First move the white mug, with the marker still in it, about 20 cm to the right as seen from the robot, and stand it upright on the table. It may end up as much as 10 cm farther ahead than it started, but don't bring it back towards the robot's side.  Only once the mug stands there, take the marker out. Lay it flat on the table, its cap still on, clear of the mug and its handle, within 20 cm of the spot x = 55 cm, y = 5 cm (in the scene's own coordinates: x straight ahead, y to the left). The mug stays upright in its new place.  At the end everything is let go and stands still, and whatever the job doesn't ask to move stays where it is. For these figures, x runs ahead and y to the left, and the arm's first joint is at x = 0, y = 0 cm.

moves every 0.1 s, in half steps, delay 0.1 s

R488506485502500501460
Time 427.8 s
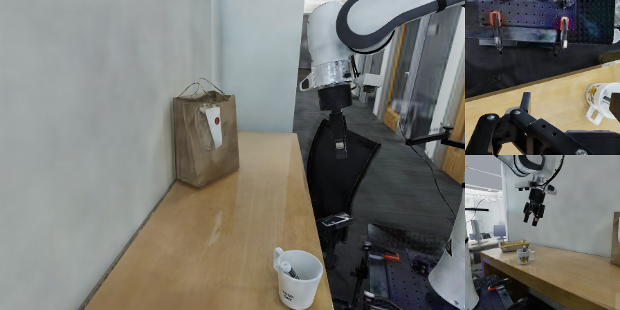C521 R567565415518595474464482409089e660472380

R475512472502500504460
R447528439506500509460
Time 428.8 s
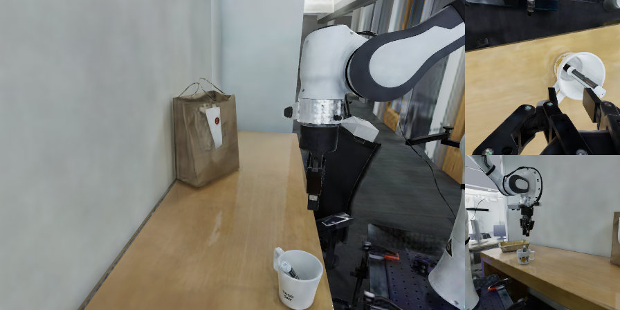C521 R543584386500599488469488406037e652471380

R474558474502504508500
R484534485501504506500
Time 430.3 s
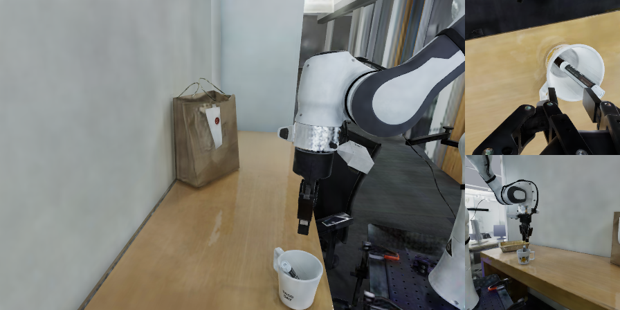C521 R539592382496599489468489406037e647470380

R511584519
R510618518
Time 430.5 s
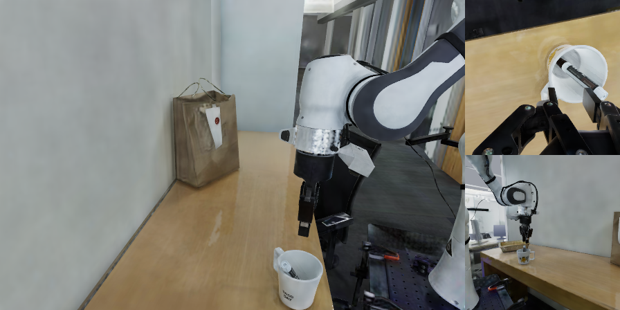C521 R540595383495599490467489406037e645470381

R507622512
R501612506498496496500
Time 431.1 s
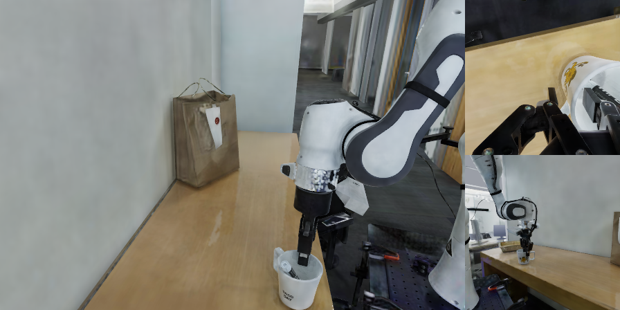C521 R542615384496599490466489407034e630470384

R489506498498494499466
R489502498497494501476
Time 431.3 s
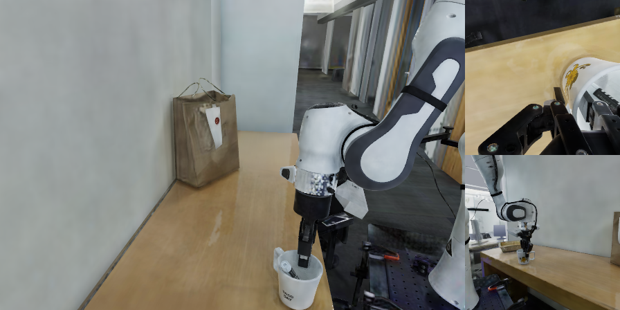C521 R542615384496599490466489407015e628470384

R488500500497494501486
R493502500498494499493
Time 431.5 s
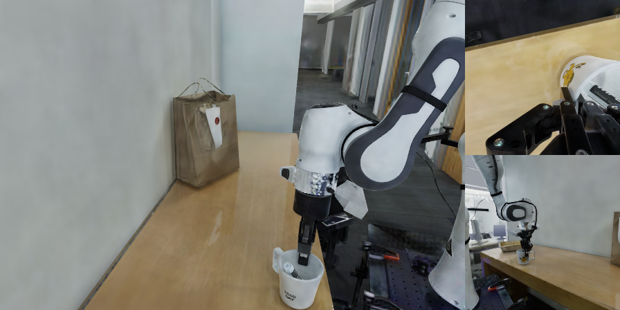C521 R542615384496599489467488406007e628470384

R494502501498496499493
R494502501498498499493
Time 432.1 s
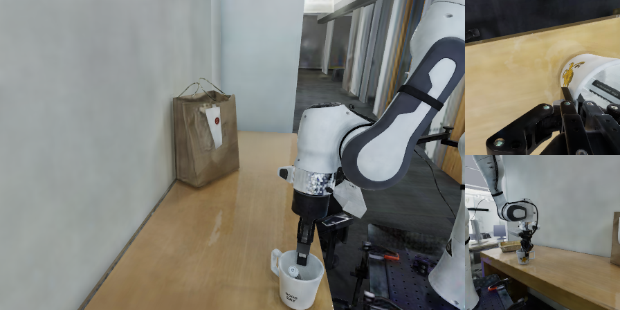C521 R541615384496599489469488406007e628470384

R501484503
R501464506
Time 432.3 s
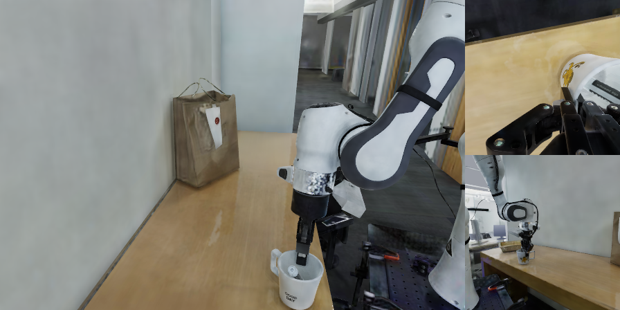C521 R541615384496599489468488406007e627470384

R501454513
R501442520
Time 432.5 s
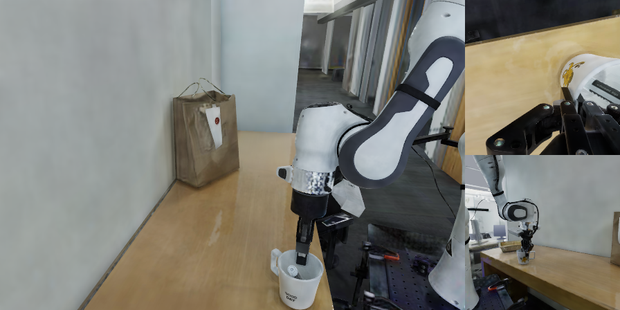C521 R540615384497599488468487406007e628470384

R504448519
R506456516
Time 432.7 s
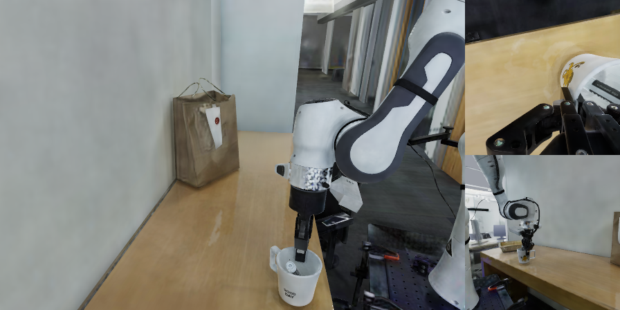C521 R540612385497599487467487406007e629470384

R508466513
R511474509
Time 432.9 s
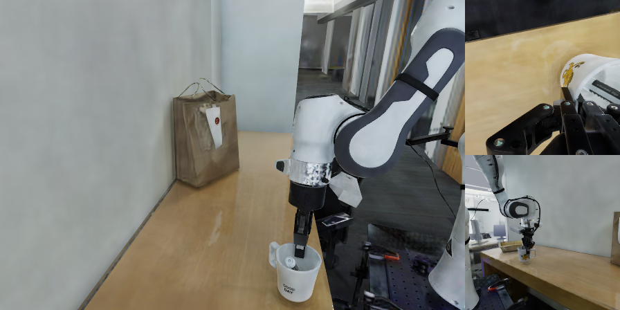C521 R540611385497599487467486406007e630470384

R511476509
R511478509
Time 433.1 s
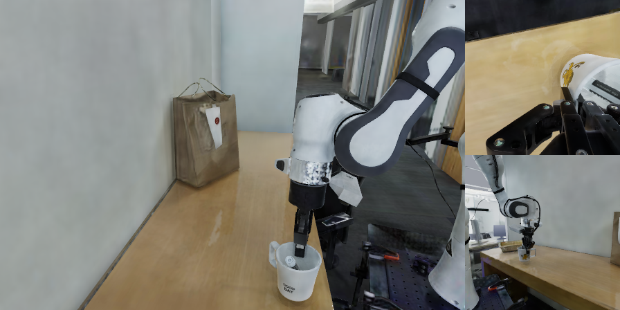C521 R540611385497599487468487406007e631470384

R510478511
R509484508
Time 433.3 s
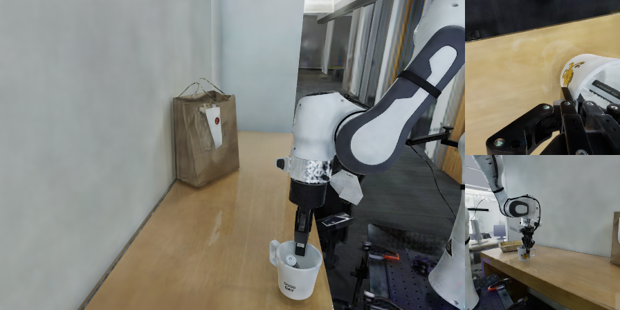C521 R540609386497599487468487406007e632470384

R508492505
R509498501
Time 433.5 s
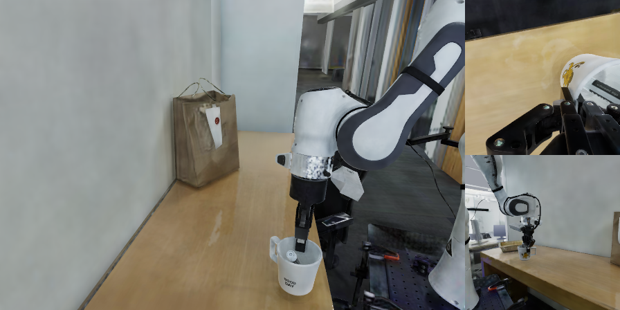C521 R540608387496599488469487406007e634470384

R506504499
R502504497
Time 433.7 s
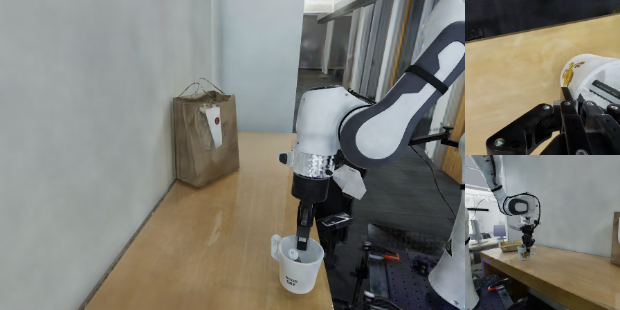C521 R541607387496599488469488406007e635470383

R498504496
R495502497
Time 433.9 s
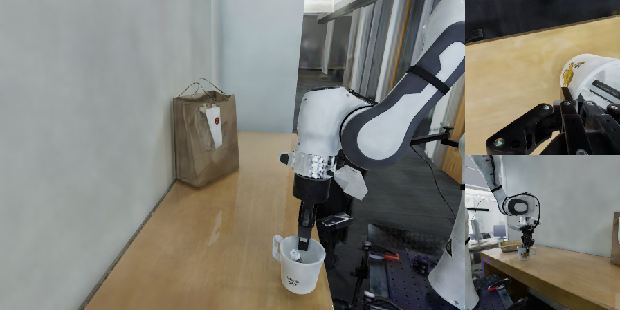C521 R542608387496599488469488406007e635470383

R494502498
R494502498
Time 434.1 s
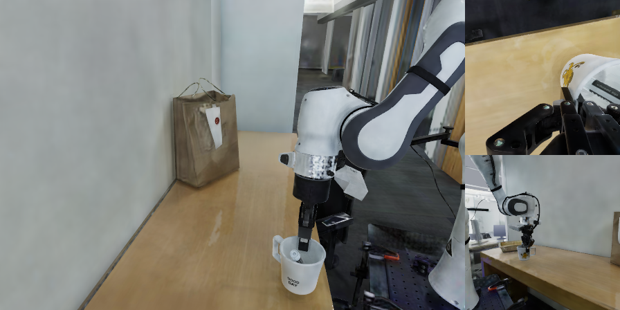C521 R542608387496599488468488406007e635470383

R494502501
R494502501
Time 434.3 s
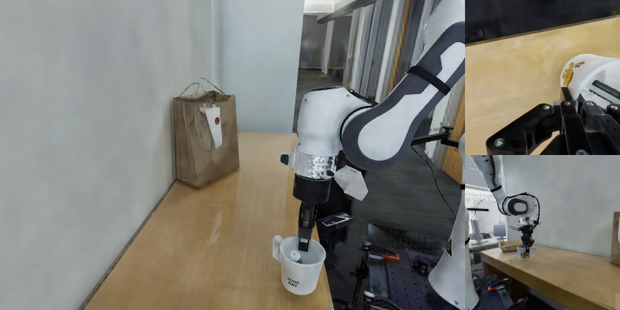C521 R542608387496599488468488406007e635470383

R494502501
R494502501
R495498518
R496496538
R500490581
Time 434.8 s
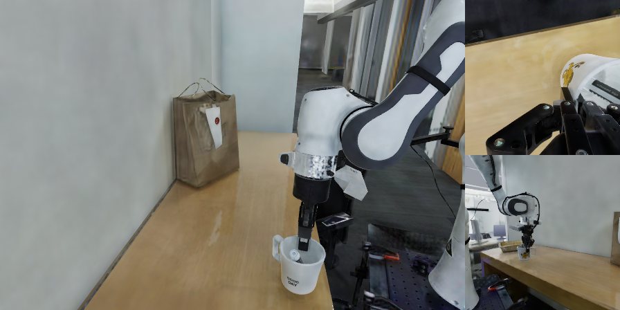C521 R542608388496599489467488406007e635470383

R504484615
R507482646
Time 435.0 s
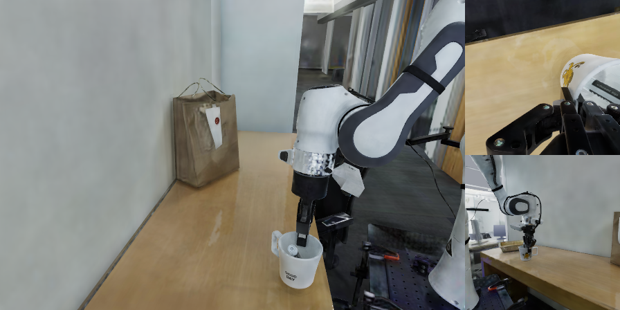C521 R541607395495599490467489406007e635470384

R512482661
R513490664497496498493
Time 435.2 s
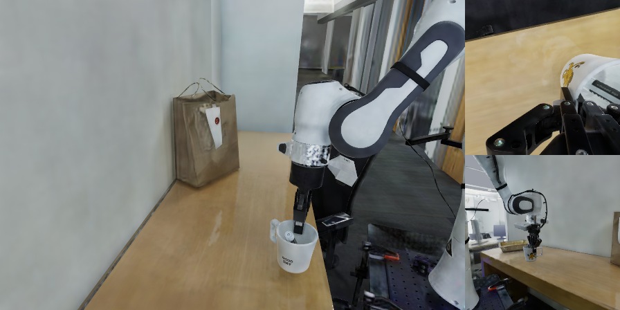C521 R542606407495599490466489407007e635470386

R512500661497494498493
R509520640498494496493
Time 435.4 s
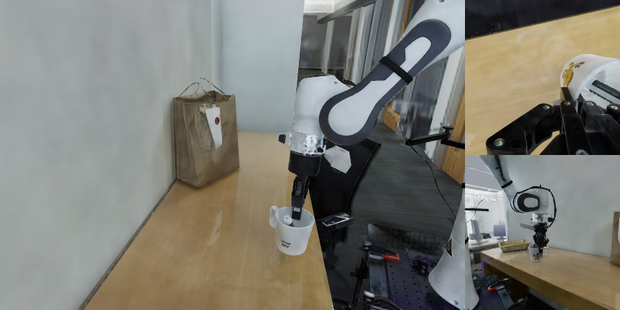C521 R543604420494599490466489407007e634470388

R507538621496494495493
R502552580496494495493
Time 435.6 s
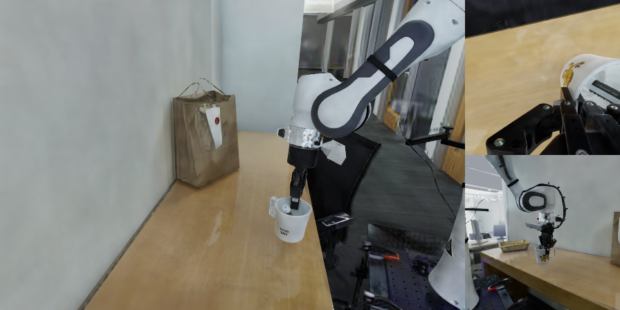C521 R545606430494599491465489407007e631470390

R498558551496492495493
R492552526497494498493
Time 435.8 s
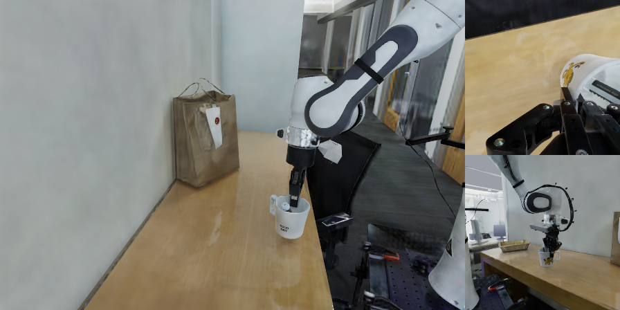C521 R546609435496599490466489407007e627471393

R490544512497494501493
R490532508
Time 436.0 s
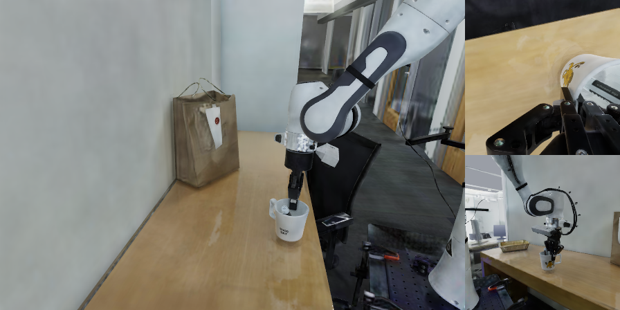C521 R545613436497599490467490406007e624471395

R491522503
R491514503
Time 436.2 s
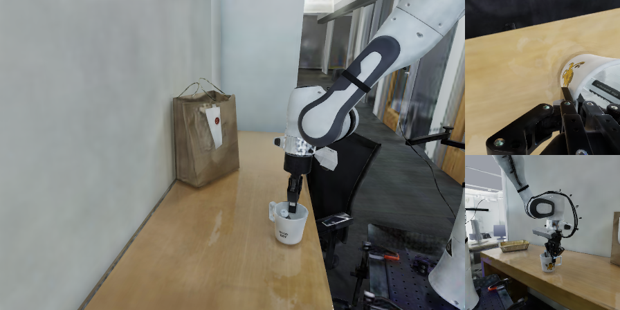C521 R545615436497599490467490406007e622472396

R492508502
R493506500
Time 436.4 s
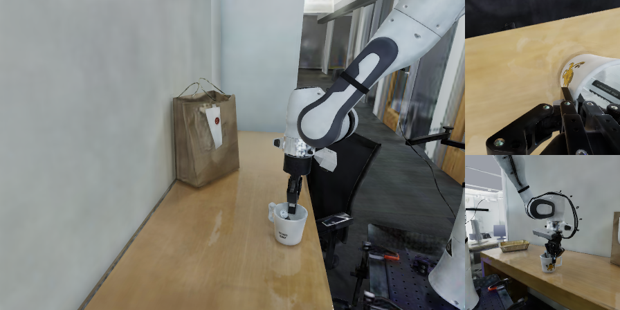C521 R545615436497599490467489406007e622472396

R494506501
R494506501
R494506501
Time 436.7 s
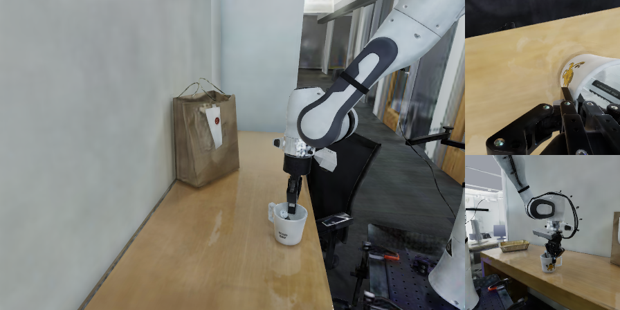C521 R545615436497599490467489406007e621472396

R494506501
R497504501
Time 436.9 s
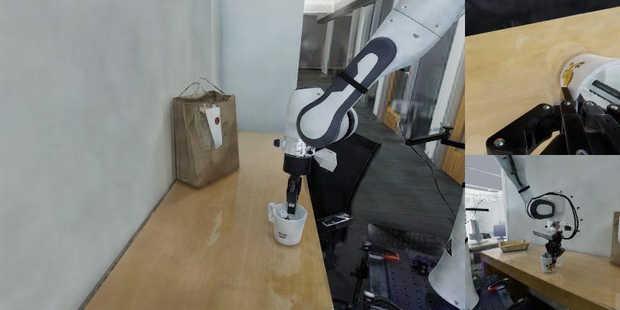C521 R545615436496599489468488406007e621472396

R497504501
R498504499
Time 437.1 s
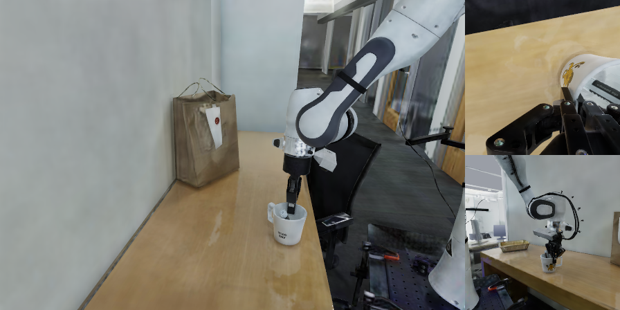C521 R544615436496599489468488406007e621472396

R498504499
R499504497
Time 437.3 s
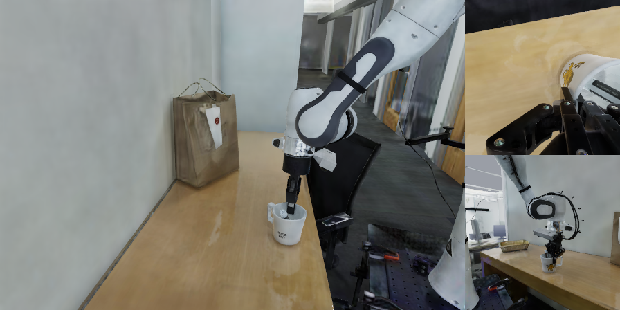C521 R544615436496599489469488406007e621472396

R501504498
R501504498
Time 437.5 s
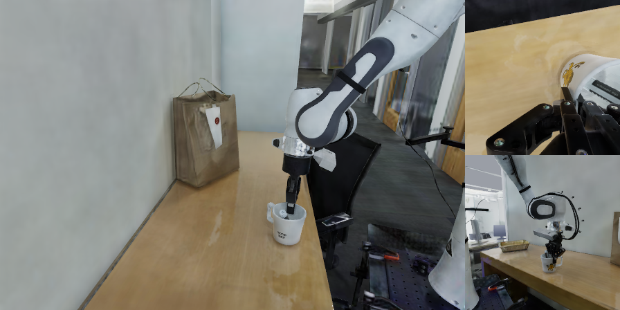C521 R544615436496599489469488406007e621472396

R501504498
R501504498
R501504498
R501504498
R501504498501502498521
R501504498501502498521
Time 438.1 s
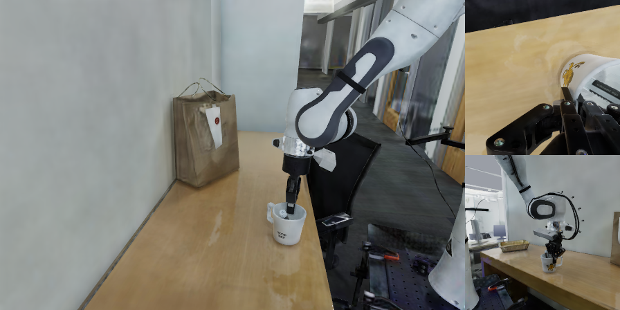C521 R544615436496599489469488406008e621472396

R501504498501502498520
R503498499500502500511
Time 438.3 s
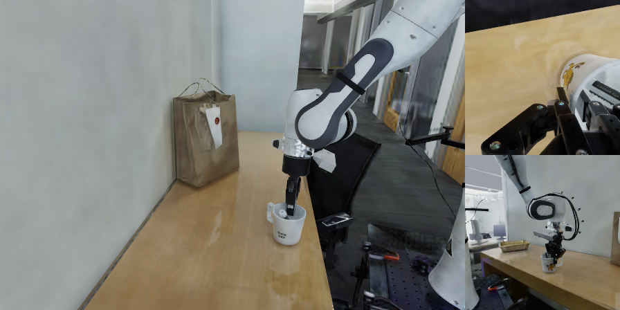C521 R544617436496599489468488406027e620473397

R502492501
R501488503
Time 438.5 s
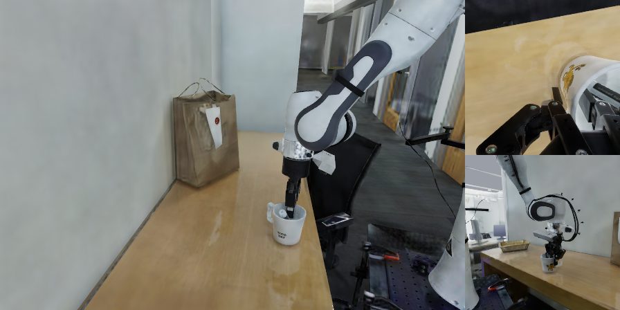C521 R544617436497599489468488406028e619473397

R501488503
R502488501
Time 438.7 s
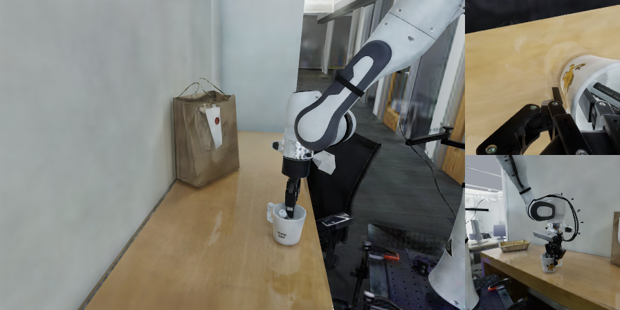C521 R544617436496599489468488406028e619473397

R504490501
R506492499
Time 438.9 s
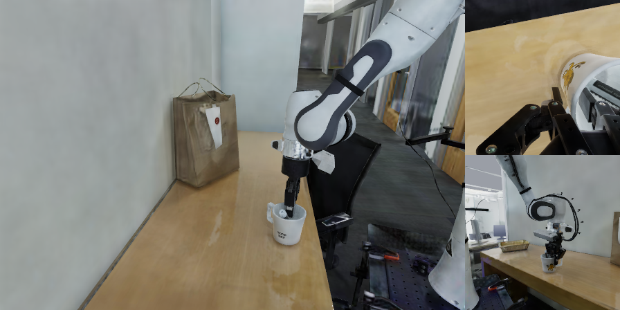C521 R543616436496599489468488406028e620473397

R506494499
R508498498
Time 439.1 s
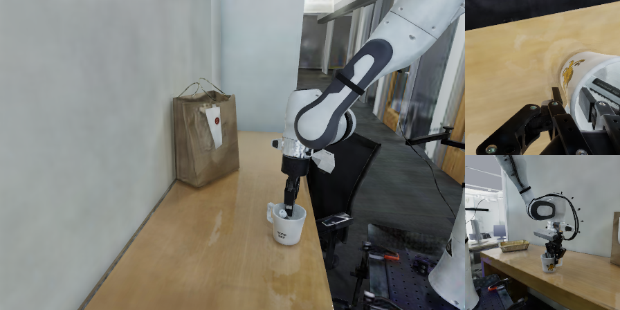C521 R543616437495599489468488406028e620472397

R508476498499500497509
R509454497499498497509
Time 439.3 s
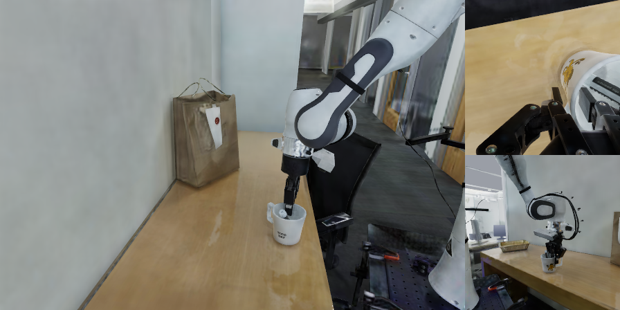C521 R543615437495599489467488406031e621472396

R501428491500474507506
R493410488502450518500
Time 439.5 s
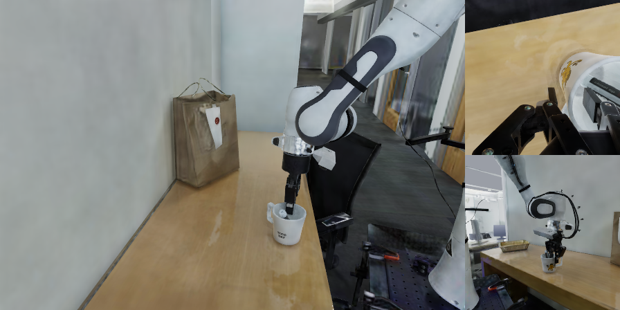C521 R543612436495599489469488406037e624471395

R487412480506426528500
R486424470506412535500
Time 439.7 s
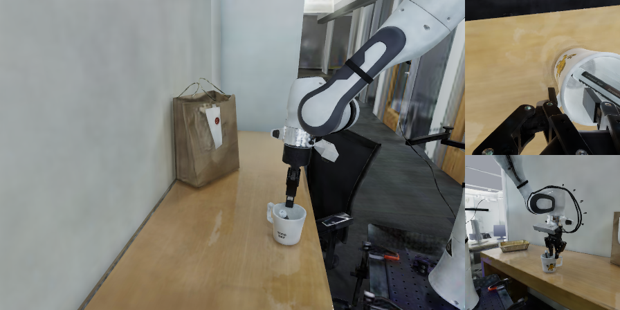C521 R542605436491599489485488402037e629470393

R485444454506404538506
R481458445505400539506
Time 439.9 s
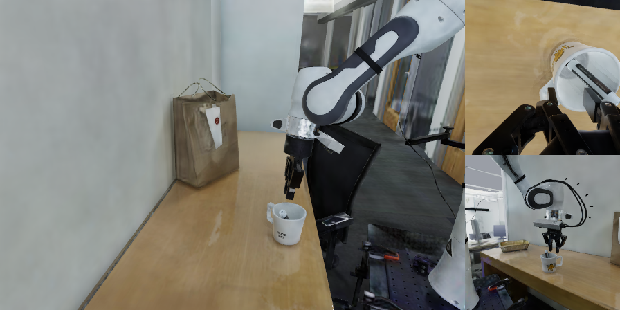C521 R541599434485598488508489401038e634470391

R475474443505408537505
R471486445507418533500
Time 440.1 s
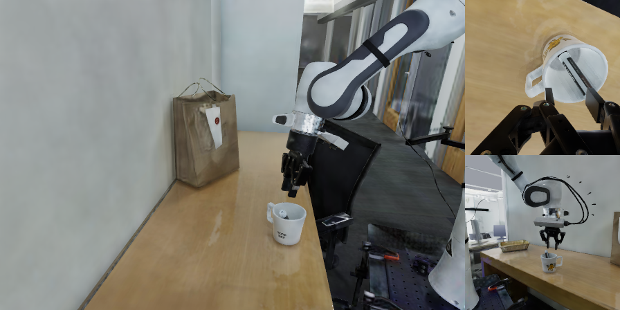C521 R539596430479597484533492406043e638470390

R475498455507436526500
R475506465506452520500
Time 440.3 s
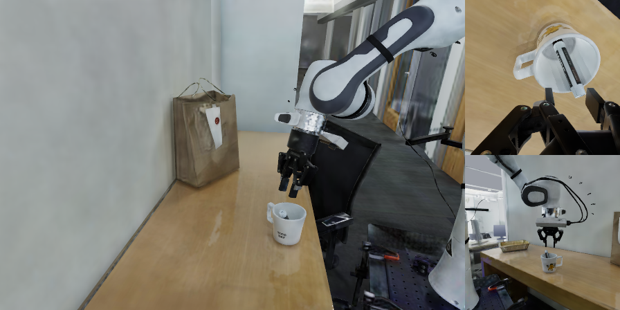C521 R538595426476595481549495413043e640470390

R483508479506470513500
R487508491503484509500
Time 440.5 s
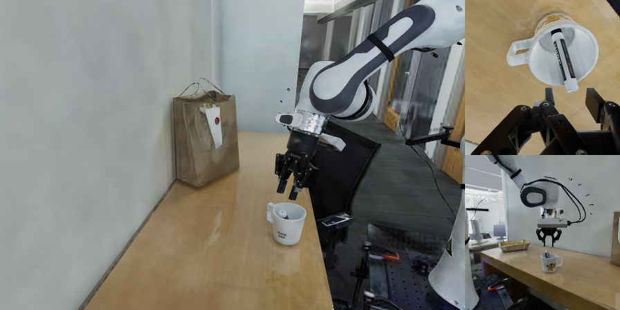C521 R537596423475594479557497418043e640470391

R488508500505492508500
R491508503504494505500
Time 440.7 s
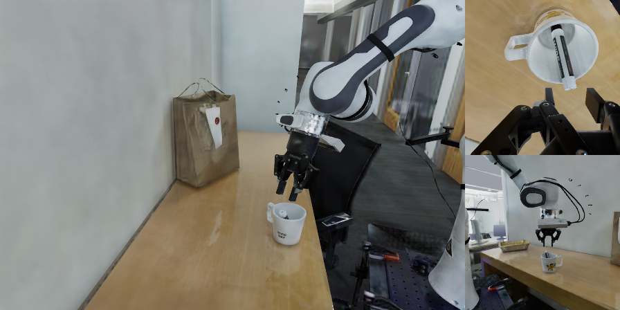C521 R536596423474594478558497419043e640470391

R491508503504496505500
R492506502504496505500
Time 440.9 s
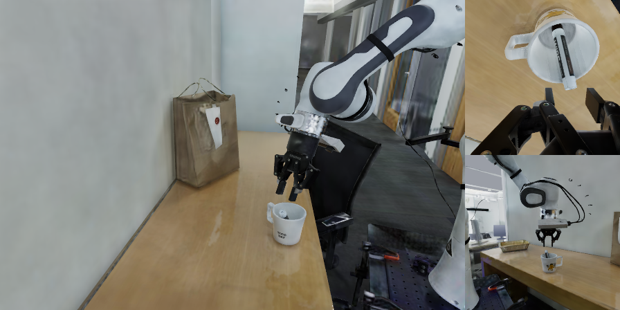C521 R536596423474594479559498419043e640470391

R492506502
R494506501
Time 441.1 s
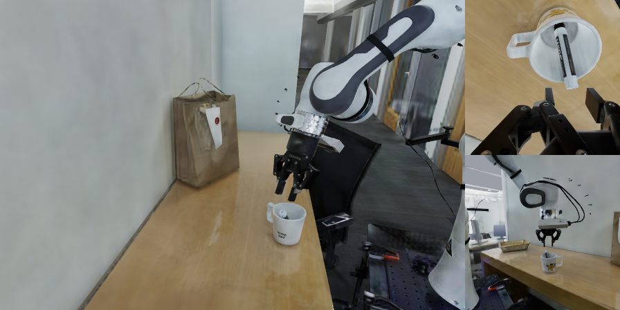C521 R536596423473594479560500420043e640470391

R496506502
R499504502
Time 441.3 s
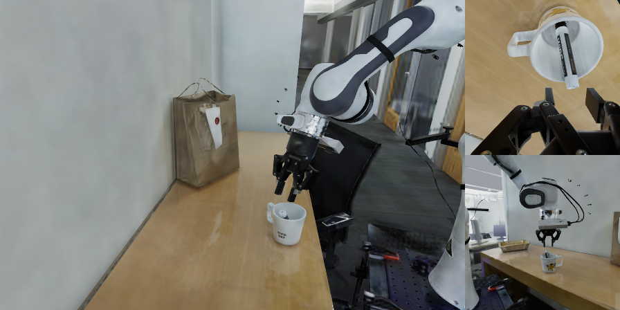C521 R535596423472594479560500420043e640470391

R499504502
hold
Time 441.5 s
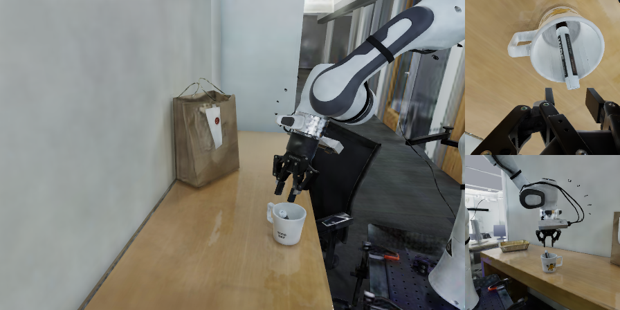C521 R535596423472594480560500420043e640470391

hold
hold
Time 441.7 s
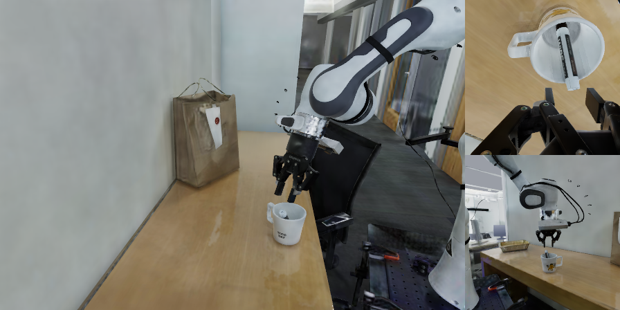C521 R536597423472594480560500420043e640470391

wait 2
R501508496500488500500
R504518491500476500500
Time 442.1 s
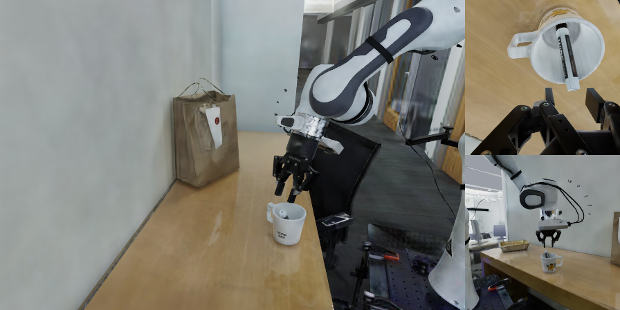C521 R536597423472594480561501421043e639470391

R503534485498462499500
R502546482499452497500
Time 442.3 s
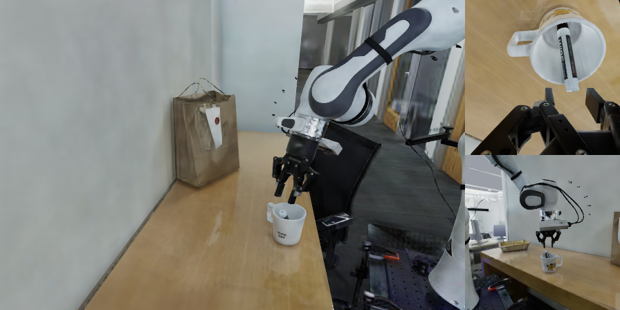C521 R536599422473594478567502426043e638470392

R497550483498462496500
R491548485498476496500
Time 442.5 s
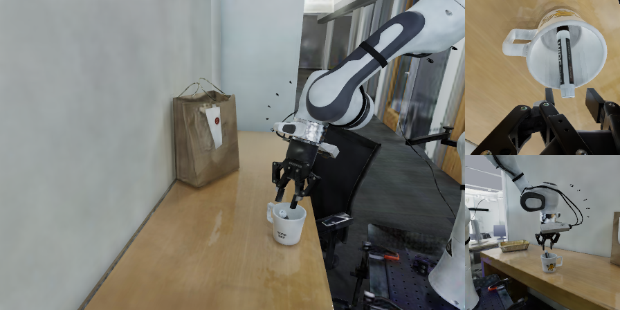C521 R537602421476594476575502434043e635470393

R489536488496488495500
R488526492497494498500
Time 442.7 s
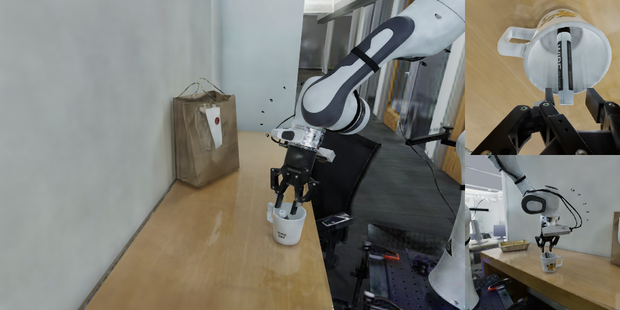C521 R536606419478594474578501437043e631470393

R489514498
R492504502
